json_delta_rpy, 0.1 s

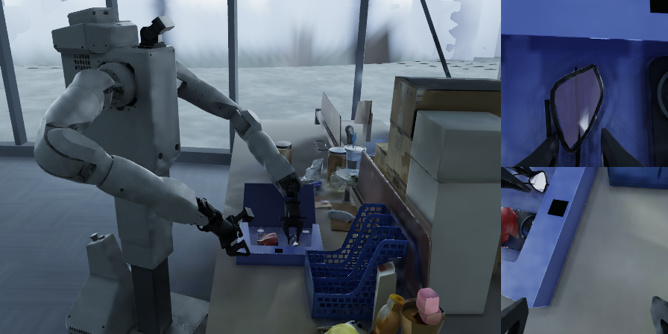R 532 -207 145, 42 56 -72, 58 -77 -26, 89. L 628 58 34, 21 -56 -80, -94 -35 0, 31. Base. Head 19 55. Camera 1028 -1393 884, -35 87 -34, 93 37 0

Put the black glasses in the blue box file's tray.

{"left": {"position": {"x": 0.9, "y": -0.3, "z": -3.0}, "grip": 0.33}}
